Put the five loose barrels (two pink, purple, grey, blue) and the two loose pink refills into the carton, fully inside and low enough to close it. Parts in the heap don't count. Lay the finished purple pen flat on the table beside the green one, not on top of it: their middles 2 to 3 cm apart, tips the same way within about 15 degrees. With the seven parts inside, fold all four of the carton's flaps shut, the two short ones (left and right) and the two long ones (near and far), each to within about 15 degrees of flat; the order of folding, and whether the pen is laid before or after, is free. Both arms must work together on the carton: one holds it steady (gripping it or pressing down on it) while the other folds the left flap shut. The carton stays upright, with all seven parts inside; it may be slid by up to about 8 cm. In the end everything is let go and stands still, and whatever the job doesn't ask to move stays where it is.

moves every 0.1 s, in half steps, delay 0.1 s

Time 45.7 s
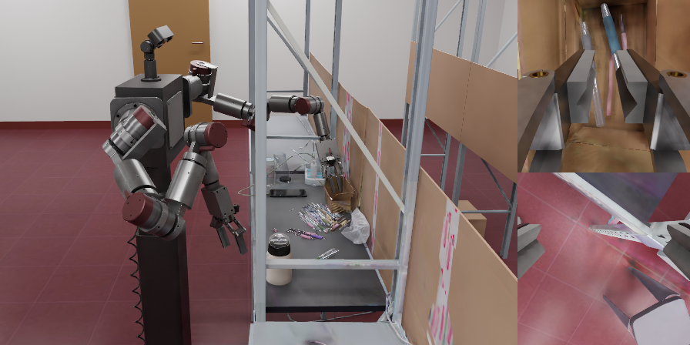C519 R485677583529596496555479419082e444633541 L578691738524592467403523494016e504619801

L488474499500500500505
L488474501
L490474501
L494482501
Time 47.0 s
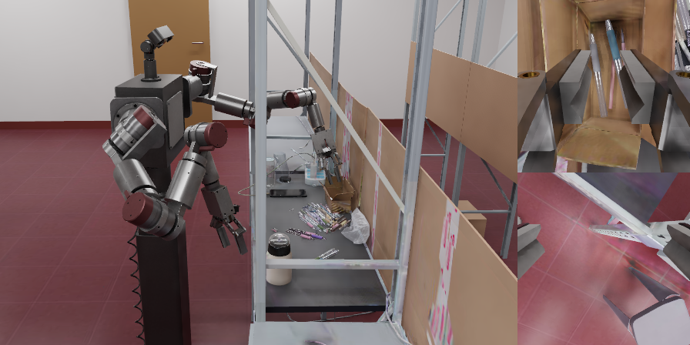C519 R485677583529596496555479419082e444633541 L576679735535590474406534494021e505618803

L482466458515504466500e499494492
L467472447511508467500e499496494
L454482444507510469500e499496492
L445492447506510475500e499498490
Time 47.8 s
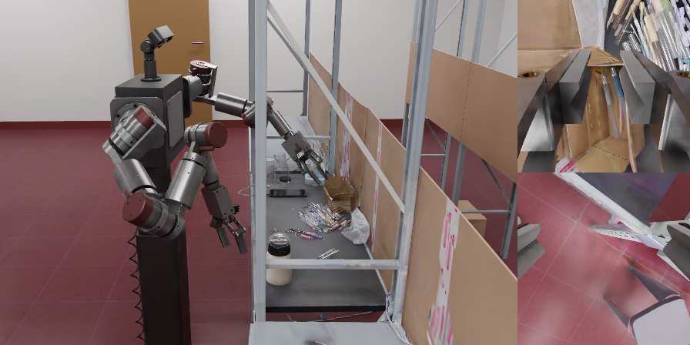C519 R485677583529596496555479419082e444633541 L560673717562575477424564505021e504617800

L496502498
hold
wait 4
L498502498500498502500e500500496
L491508489494494503500e497504490
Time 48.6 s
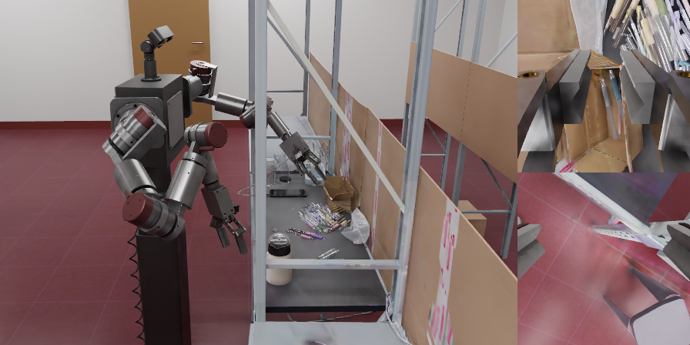C519 R485677583529596496555479419082e444633541 L560674718562575477424564505021e504617800

L484514477488488505500e492512485
L475522468483484510500e489518475
L466530457479480512500e485522469
L459536450475476514500e480526462
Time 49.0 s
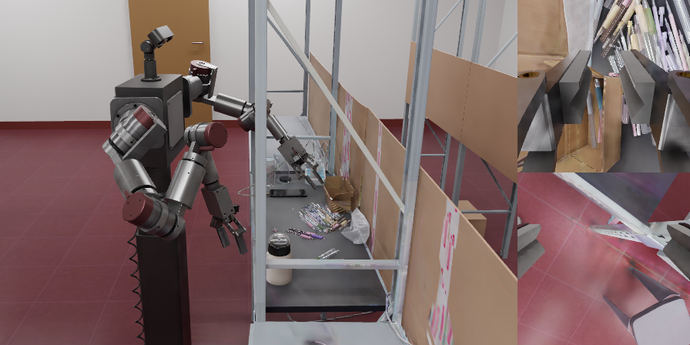C519 R485677583529596496555479419082e444633541 L555678712560576476420559486021e502620796

L452536444474474517500e478528460
L446538443472472519500e474530456
L440538440470468519500e469532455
L436540440472468521500e465530455
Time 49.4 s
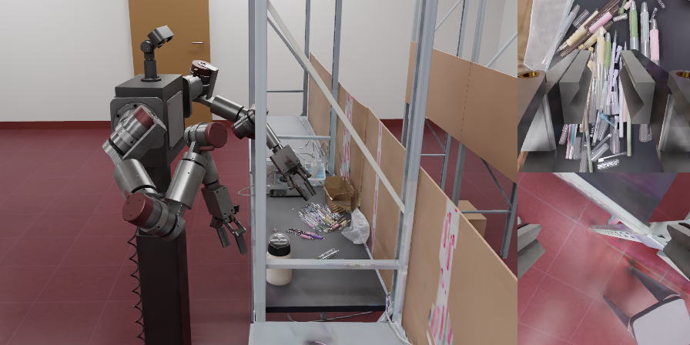C519 R485677583529596496555479419082e444633541 L547684701557577472420545460021e498625789

L434538440472470521500e466528457
L434534444472470521500e464528461
L435530448474470521500e464524463
L439528454478474518500e466520465
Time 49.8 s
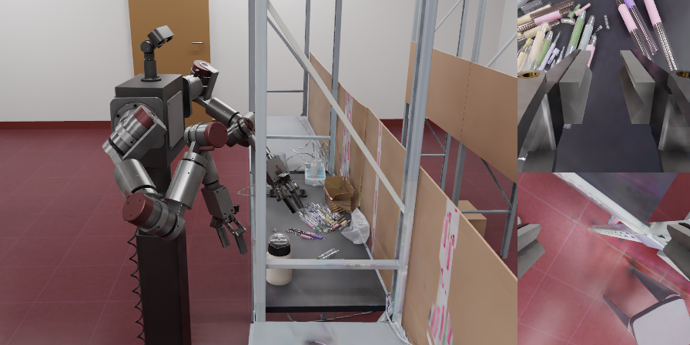C519 R485677583529596496555479419082e444633541 L532692688552579468431518430021e490631780

L446522461481478516500e469518471
L453518468485480516500e471514475
L466514477489486511500e480510482
L476508484495492507500e487506489
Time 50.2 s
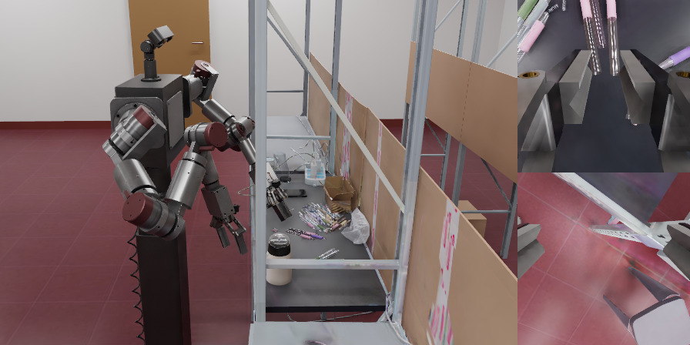C519 R485677583529596496555479419082e444633541 L523696682548581466441502419021e485634775

L491504495e495502494
L496500498
hold
hold
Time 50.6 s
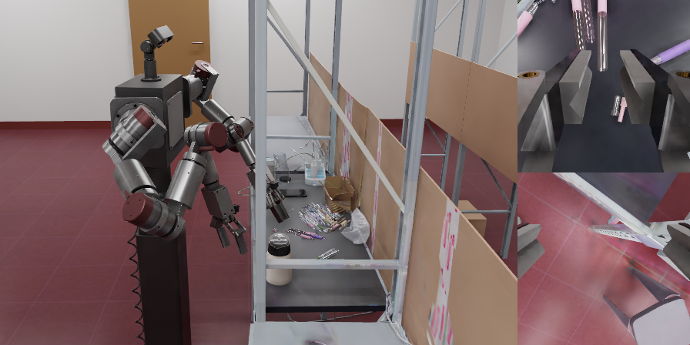C519 R485677583529596496555479419082e444633541 L522696681548581466442501419021e484635774

hold
L498514500
L498524498
L498530498
L498526500e509496507
L498524500e513492507
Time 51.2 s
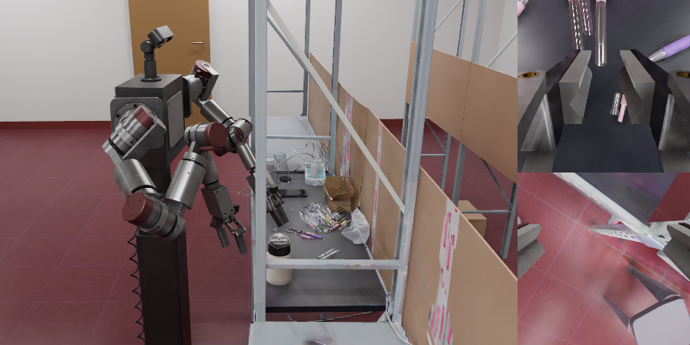C519 R485677583529596496555479419082e444633541 L520702680547581466442500419021e483636774

L502522502
L502518502
L500514502
L504508500
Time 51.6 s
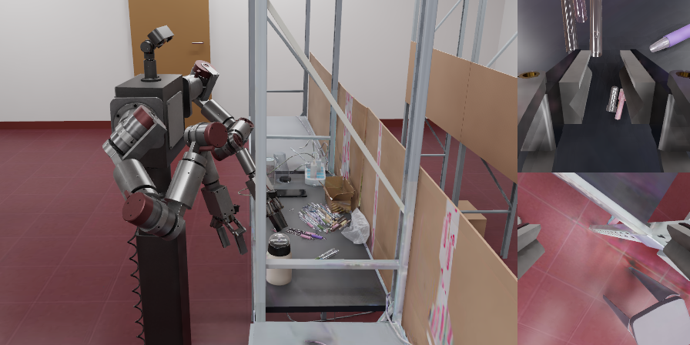C519 R485677583529596496555479419082e444633541 L521705680548581466441500419021e484635774

L506504497e514484501
L511500493e516476498
L519496492
L519496492
